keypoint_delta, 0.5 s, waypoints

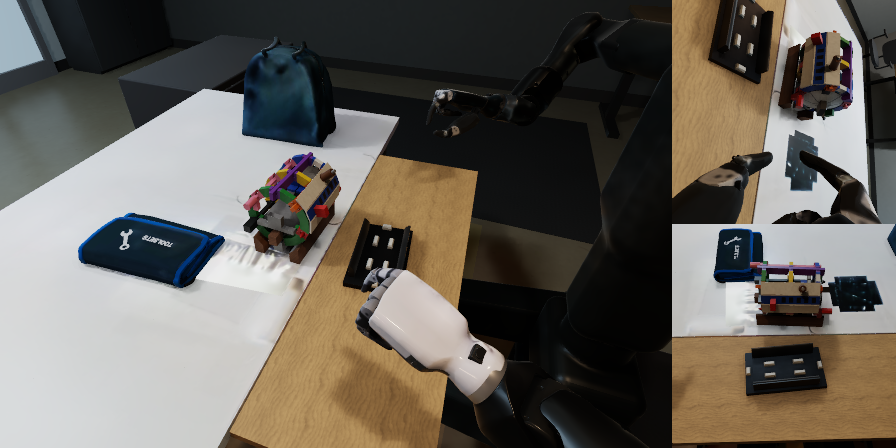R 212 387 806, -75 54 -38, -62 -78 10, 22, tips 9 93 176, 9 136 188, -6 89 119, -24 94 123, -44 99 121. L 44 405 339, -55 60 58, -46 -80 39, 22, tips -13 103 175, -12 149 179, 3 103 116, 23 104 115, 41 111 118. Camera 570, 0 63 77, 100 0 0

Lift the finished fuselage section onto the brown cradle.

R558514526493477478488478506t500500500i500499500r500500500 L539522421483484494505488521t500501500
